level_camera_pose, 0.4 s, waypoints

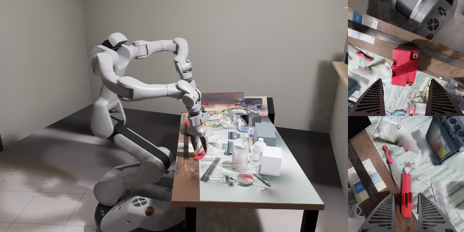R 148 768 1570, 17 96 22, 82 -2 -58, 58. L 149 697 1897, 28 96 2, -30 7 95, 119. Camera 815, 0 34 94, 100 0 0
R537692642517596522582498442058 L537674724528596502470507595119

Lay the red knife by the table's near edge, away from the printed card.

R538694643514596522584500445058 L538675723530595506480500598119
